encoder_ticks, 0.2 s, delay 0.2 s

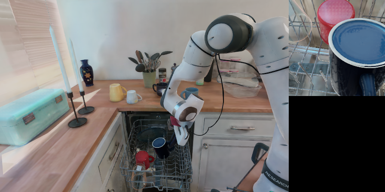R joints 17 28 -9 -136 101 162 -95, 479 47 -162, 28 30 -91, 78 -62 4, 11. Camera -39 591 473, 75 -54 -39, -61 -79 -6
2239,2362,1944,499,3198,3895,963,11

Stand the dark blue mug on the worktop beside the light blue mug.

2252,2120,1909,349,2841,3909,1295,0
